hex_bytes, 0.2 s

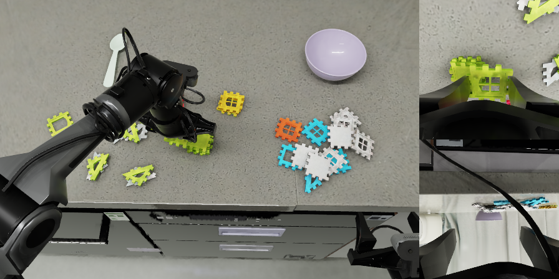R 294 649 159, -8 38 92, -100 -3 -7, 85. L -83 653 343, 11 98 13, -96 7 27, 47. Camera 715, -3 89 45, 100 3 0

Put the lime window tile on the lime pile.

8008008008008008000007BE70F8CE806816804FB1
